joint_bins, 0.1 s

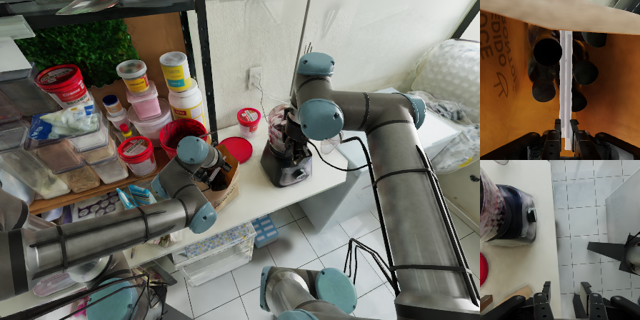R joints 82 -112 99 -78 -90 -113, 344 -218 375, 0 -1 -100, -96 -26 0, 42. L joints 35 -97 126 -149 -72 -10, 466 14 222, 53 -21 -82, 60 78 19, 14. Camera -102 -31 907, 65 -3 -76, -5 -100 0

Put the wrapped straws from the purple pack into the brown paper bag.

128 128 128 128 128 128 122 128 128 128 128 128 128 9
